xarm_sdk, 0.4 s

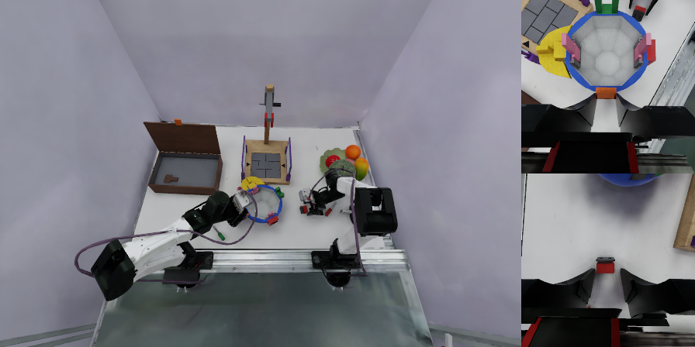R 229 -211 22, -9 69 -72, 99 16 3, 56. L 179 83 97, 40 -70 -58, -87 -50 0, 40. Camera -132 25 973, 50 -2 -87, -1 -100 2
right.set_servo_cartesian([228.5, -211.2, 22.3, 177.5, -44.0, 101.0])
right.set_gripper_position(518)
left.set_servo_cartesian([178.5, 82.7, 97.4, 179.8, -54.2, -59.8])
left.set_gripper_position(368)

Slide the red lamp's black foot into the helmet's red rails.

right.set_servo_cartesian([224.7, -207.2, 20.7, 179.6, -44.7, 99.1])
left.set_servo_cartesian([178.8, 82.5, 97.4, 179.8, -54.2, -59.8])
left.set_gripper_position(0)
